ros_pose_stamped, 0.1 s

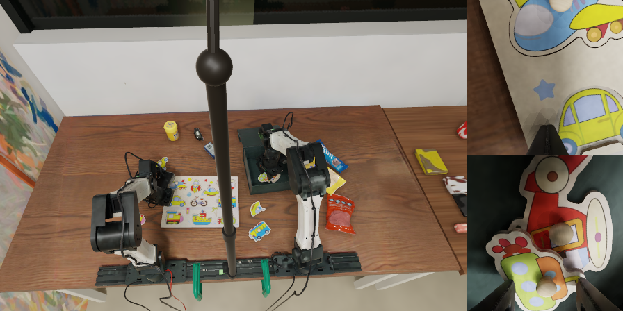R 363 -169 27, -4 3 -100, -82 -58 1, 39. L 274 241 20, 26 -16 -95, -32 -95 8, 0. Camera -199 1 997, 56 -3 -82, -5 -100 0
right_pose: {position: {x: 0.3627, y: -0.1692, z: 0.0269}, orientation: {x: -0.888, y: 0.459, z: 0.024, w: 0.005}}
right_gripper: {position: 0.0390}
left_pose: {position: {x: 0.2735, y: 0.2408, z: 0.0201}, orientation: {x: 0.976, y: -0.153, z: 0.140, w: 0.062}}
left_gripper: {position: 0.0000}

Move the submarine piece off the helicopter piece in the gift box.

right_pose: {position: {x: 0.3624, y: -0.1688, z: 0.0263}, orientation: {x: -0.889, y: 0.457, z: 0.025, w: 0.005}}
right_gripper: {position: 0.0350}
left_pose: {position: {x: 0.2641, y: 0.2408, z: 0.0132}, orientation: {x: 0.979, y: -0.151, z: 0.122, w: 0.063}}
